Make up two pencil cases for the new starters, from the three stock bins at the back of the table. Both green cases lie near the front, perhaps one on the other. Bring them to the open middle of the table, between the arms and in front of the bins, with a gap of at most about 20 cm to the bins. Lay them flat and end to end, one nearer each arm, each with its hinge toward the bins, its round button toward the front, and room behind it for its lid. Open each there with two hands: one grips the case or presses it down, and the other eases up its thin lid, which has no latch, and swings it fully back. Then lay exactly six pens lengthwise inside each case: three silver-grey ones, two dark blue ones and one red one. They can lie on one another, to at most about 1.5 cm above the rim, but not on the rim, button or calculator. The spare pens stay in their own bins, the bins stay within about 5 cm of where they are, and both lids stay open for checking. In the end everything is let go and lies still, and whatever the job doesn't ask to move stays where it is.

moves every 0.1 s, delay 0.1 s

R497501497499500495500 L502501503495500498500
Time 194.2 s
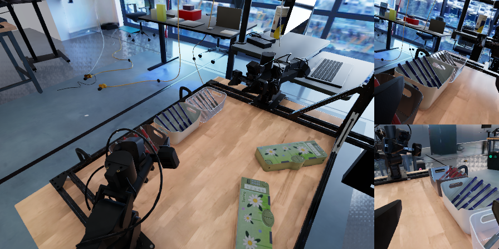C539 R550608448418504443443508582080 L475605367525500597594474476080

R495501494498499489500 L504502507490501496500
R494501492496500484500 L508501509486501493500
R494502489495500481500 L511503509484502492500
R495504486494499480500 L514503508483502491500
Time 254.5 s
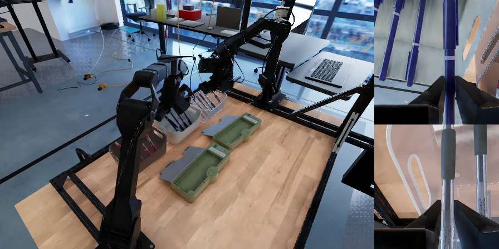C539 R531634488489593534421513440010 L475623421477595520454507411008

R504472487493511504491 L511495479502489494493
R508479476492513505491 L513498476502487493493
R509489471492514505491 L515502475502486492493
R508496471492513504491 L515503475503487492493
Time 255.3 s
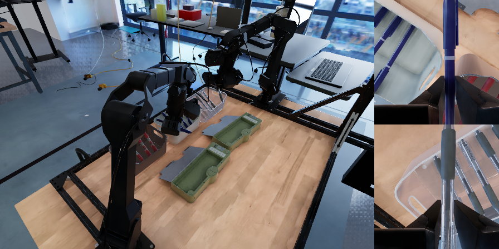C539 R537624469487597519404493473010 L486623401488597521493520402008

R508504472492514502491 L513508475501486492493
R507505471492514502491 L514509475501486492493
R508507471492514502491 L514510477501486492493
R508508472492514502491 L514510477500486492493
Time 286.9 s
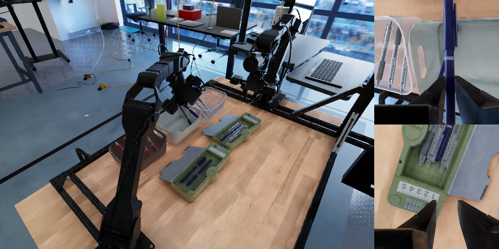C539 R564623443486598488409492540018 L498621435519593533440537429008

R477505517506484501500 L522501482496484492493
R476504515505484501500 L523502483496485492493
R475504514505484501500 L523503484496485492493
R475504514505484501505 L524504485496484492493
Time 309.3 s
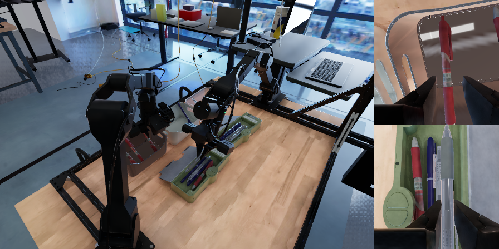C539 R510637373470587461421501562010 L463633401495600506424500435022

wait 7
R500510500 L497511504500498500500
R500519499 L492520508501495500500
R499518500500500500514 L492522508500496500500
R500513500500500500508 L493519507
R500506500500500500505 L496512505
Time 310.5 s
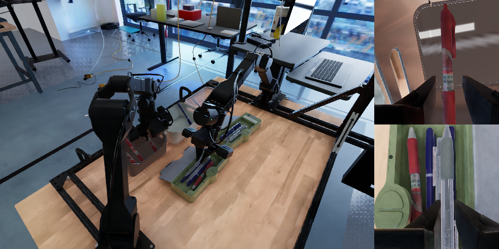C539 R510642373470587461421501562015 L461640404495600506427500432022

R500502500 L498508502
R502492501 L499503502500500500478
R503485502 L499502501500500500478
R503479503 L500500501501500500489
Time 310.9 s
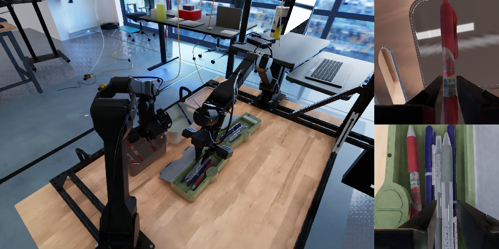C539 R510641373470587461422501562017 L460643405495600506426500432011

R503479504 L500499500500500500491
R503477520504495501500 L498486499500500500491
R504475534507490503500 L497473499500500500491
R503472546509488504500 L498458497502495498491
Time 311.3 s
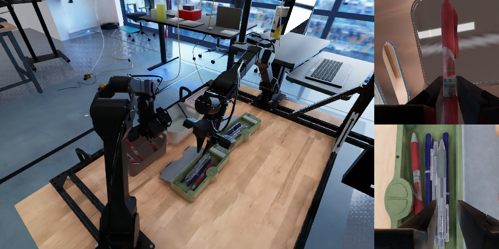C539 R511632378471588462419498559017 L460640405495600506426500432010

R504471548509488503500 L500450495502490497491
R504476540509488502500 L511461490502489496491
R503481532509487503500 L520476486502489495491
R503488527508487503500 L525492486503489495491
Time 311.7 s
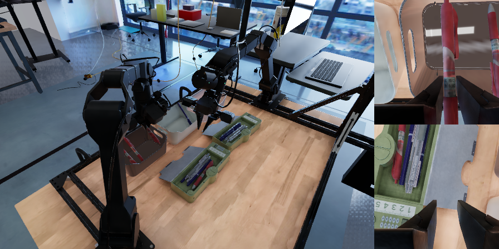C539 R512621395474591468411489544017 L462623402498600508435504424010

R503490528508487502500 L525497486503489495491
R503494529508487502500 L525502486502489495491
R503497529508487502500 L526503486502489495491
R503501529508487502504 L526503486501488495491
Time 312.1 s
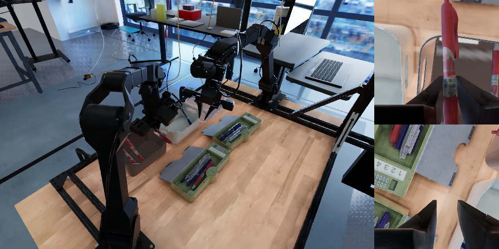C539 R513617407477593473405483525017 L472622396502599511448511416010

R503504529509487501500 L526502486501489495491
R502507529508487501500 L526503486502489495491
R502509528508486501500 L526503486502489495491
R502509528508486501500 L526503486501489494491
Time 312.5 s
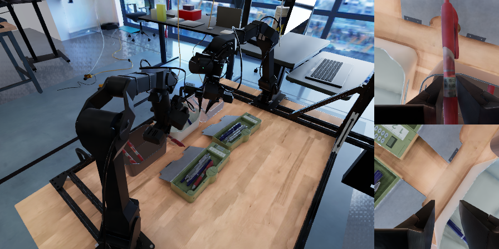C539 R514618418480596478402481505021 L482624391506599514462515409010

R502509528508487501500 L525503486501489494491
R502510528507487501500 L526503486501489495491
R503510528507487500500 L526503486501489495491
R503509528507486500500 L527503488500489494491
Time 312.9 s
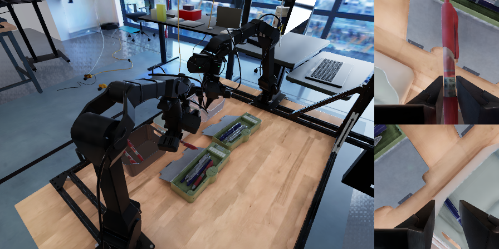C539 R515622430483597484403481484021 L492625385510598517478519404010

R502509528507486500500 L527503490500489494491
R502509528508486500500 L528503494501489494491
R502509528507486500500 L529504498501489494491
R502510529507486499500 L528504506500489494491
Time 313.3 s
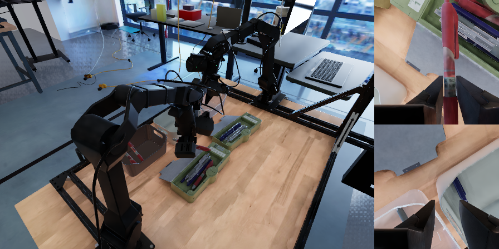C539 R515625441486599490408484464021 L503626382515597520494521402010

R503511528507486499500 L526503511500489495491
R502510524507486499500 L524502516500489494491
R502509522507486499500 L523503518500489494491
R501507518506486499500 L521503520500489494491
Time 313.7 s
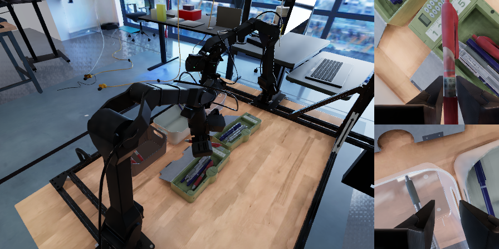C539 R516628451489599496417489446021 L513628387518596523511521403010

R502508516506486498500 L522503520500490494491
R502507513506486498500 L522503520500490494491
R501507512506486498500 L521503520499490494491
R501506510506486497500 L522503520499489493491
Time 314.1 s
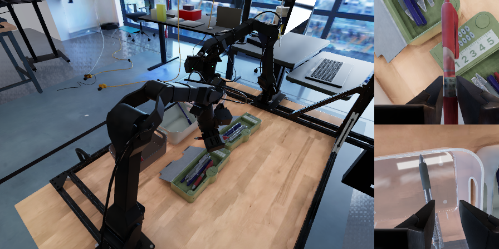C539 R517631457492600501429495430021 L522629395522594526527520406010

R501505509506486497500 L522502521500489493491
R501504507504491498500 L522503520499490493491
R500504506502496499500 L521503521499490493491
R500504505 L521502521499490493491
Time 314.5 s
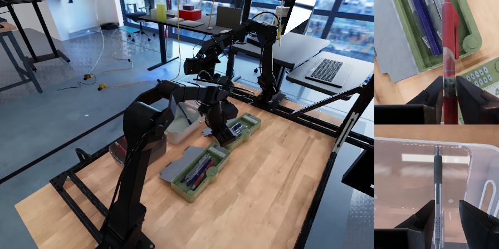C539 R517633460495600506441502419021 L530631403526592528542516411010

R501504505 L521502520499490494491
R501504504 L519502518499490493491
R500503503 L518502516498490493491
R500501501 L514502513498490493491
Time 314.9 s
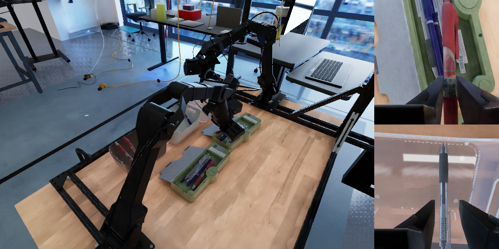C539 R517634462495600506441502419021 L538633411530590531555510417010

L513501512498490493491
L510501510498490493491
L510501509498490493491
L508500507499494496491
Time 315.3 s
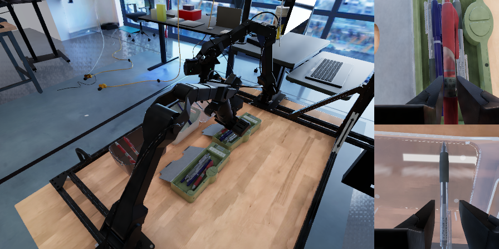C539 R517634463495600506441502419021 L543634415534588534569502427010

L507500506
L504500504
L504500503
L504500503
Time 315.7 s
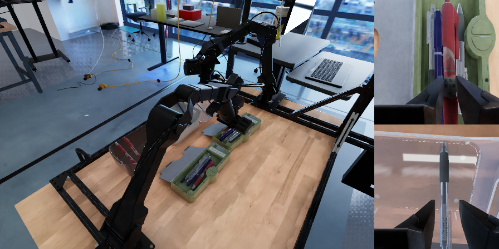C539 R517634463495600506441502419021 L545634417534588534570500429010

L504500503
L503501503
L504501503
L503500502
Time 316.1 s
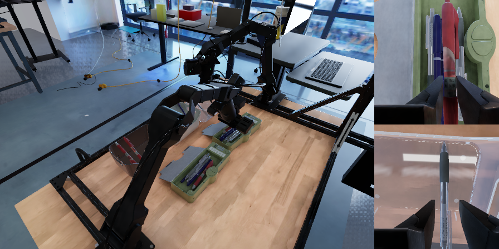C539 R517634463495600506441502419021 L546635418534588534570501428010

L502500502
L502500502
L502500501
hold
